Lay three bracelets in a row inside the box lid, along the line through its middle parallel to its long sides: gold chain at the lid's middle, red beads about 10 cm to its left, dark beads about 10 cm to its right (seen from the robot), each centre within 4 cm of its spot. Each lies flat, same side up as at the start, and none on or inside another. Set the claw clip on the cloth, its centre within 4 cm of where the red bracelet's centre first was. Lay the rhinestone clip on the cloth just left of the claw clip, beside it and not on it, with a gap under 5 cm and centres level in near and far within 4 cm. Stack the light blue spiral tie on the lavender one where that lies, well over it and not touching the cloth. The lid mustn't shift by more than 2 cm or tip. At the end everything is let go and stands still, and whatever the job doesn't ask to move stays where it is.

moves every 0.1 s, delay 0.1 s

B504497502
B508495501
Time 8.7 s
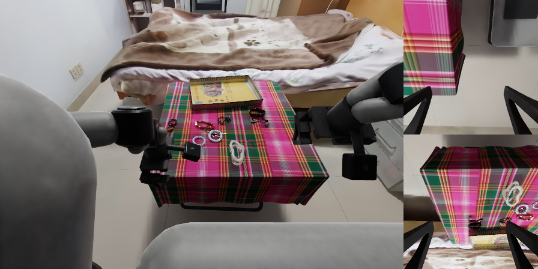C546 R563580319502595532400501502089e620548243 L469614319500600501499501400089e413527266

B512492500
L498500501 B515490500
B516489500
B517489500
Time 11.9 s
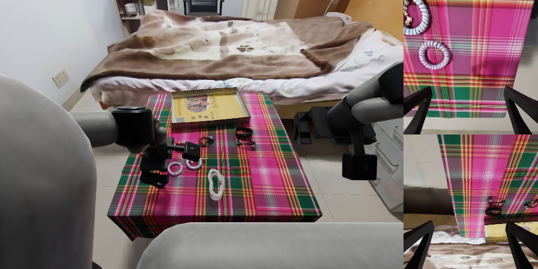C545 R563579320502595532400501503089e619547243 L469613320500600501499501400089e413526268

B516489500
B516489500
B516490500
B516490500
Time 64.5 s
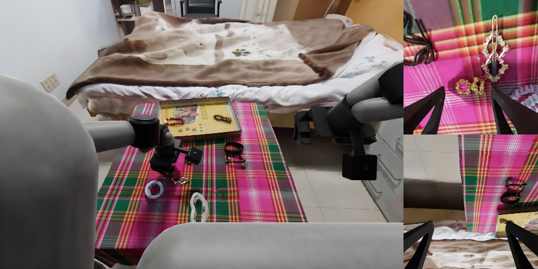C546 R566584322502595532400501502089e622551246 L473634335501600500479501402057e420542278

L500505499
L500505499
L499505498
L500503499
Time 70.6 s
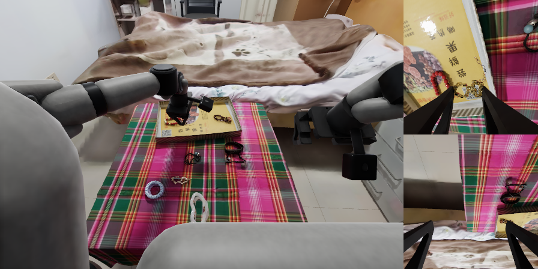C546 R566584322502595532400501502089e622551246 L483615376502599514482514403035e435545295

L511504528502500499500
L513503537503499499500
L512503520
L513508518502501500500
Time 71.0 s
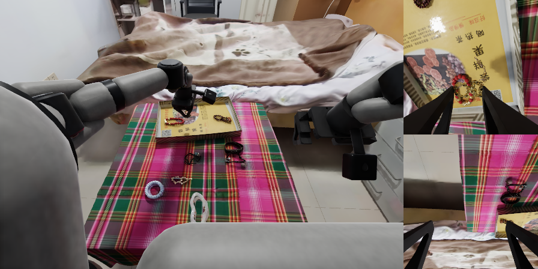C546 R566584322502595532400501502089e622551246 L486615387503598518484518403035e442548300

L512512527503500500500
L513515532503499499500
L512510518
L510516508502501499500
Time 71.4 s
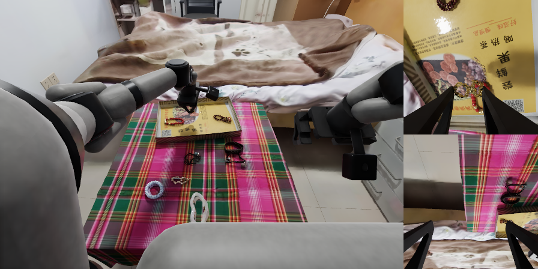C546 R566584322502595532400501502089e622551246 L489618397504598521484521404035e451552305

L505522506
L503525505501499500500
L503521503
L505515504502500500500
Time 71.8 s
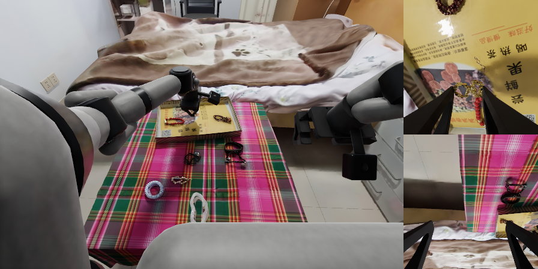C546 R566584322502595532400501502089e622551246 L490625399504597522484523404035e455555306

L504511503
L503510502
L501510501
L501509500
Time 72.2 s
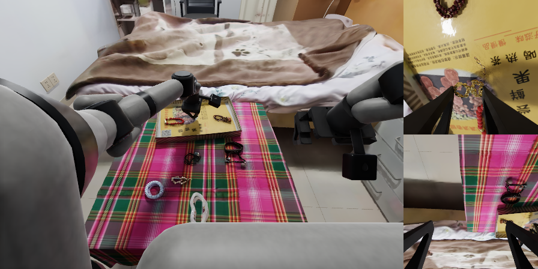C546 R566584322502595532400501502089e622551246 L491628400504597524484524404035e457557306

L501509500
L501509500
L501509500
L501508500
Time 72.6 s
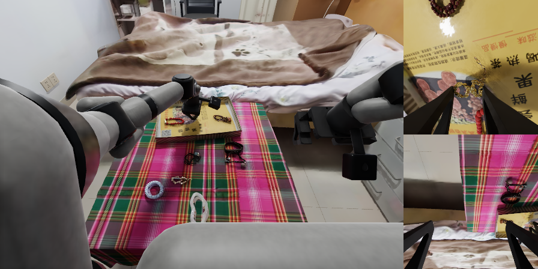C546 R566584322502595532400501502089e622551246 L491630400504597524484524404035e458558306

L501505500500500500516
L501504500500500500516
L501503500500500500511
L501503500
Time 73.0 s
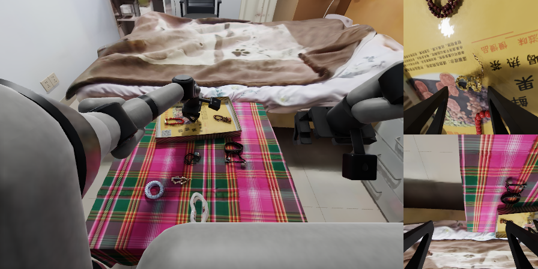C546 R566584322502595532400501502089e622551246 L491631400505597524484524404049e458558306

L501503500
L501503500
L501502500
hold
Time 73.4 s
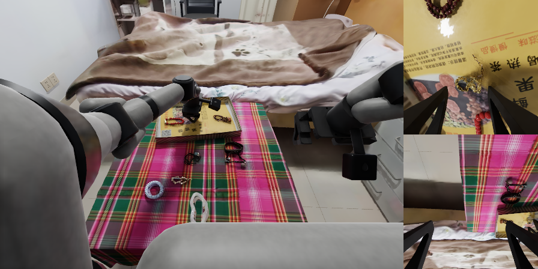C546 R566584322502595532400501502089e622551246 L491631400504597524484524404049e458558306

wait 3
L500493500
L500485500
L499470494
L495458488498499501500
L491468477497498501500
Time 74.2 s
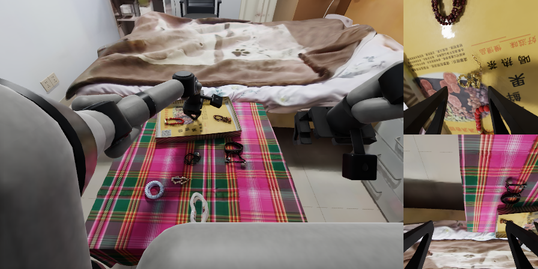C546 R566584322502595532400501502089e622551246 L493625399505597523483524404049e455556305

L487483469497498501500
L487495462496498502500
L485500462495498502500
L488499462496498501500
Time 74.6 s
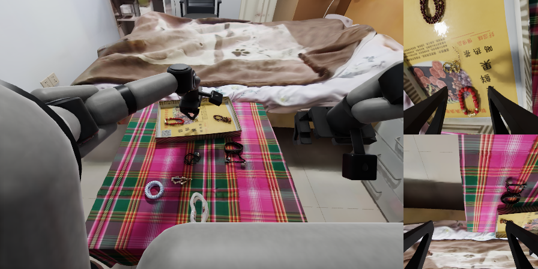C546 R566584322502595532400501502089e622551246 L491617387504598520484520403049e444551301

L488500461496498501500
L488501461496498501500
L488501462496498501500
L489501462496498501500
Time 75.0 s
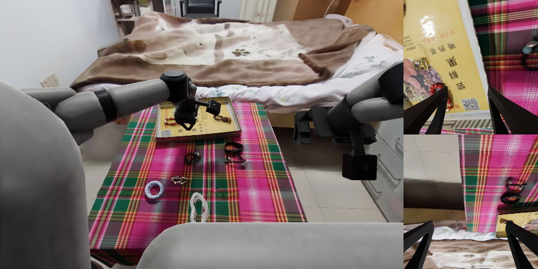C546 R566584322502595532400501502089e622551246 L488617372503599515485515402049e435548295

L490501461496498501500
L490500462496498501500
L490500462497498501500
L489500462497498501500
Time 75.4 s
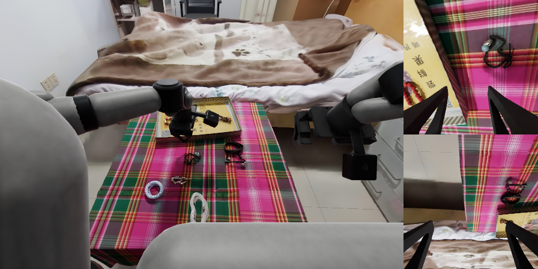C546 R566584322502595532400501502089e622551246 L485618357502599510486510401049e428545289

L490500461496499501500
L489501461496498501500
L490504463497498501500
L491506467497498501500
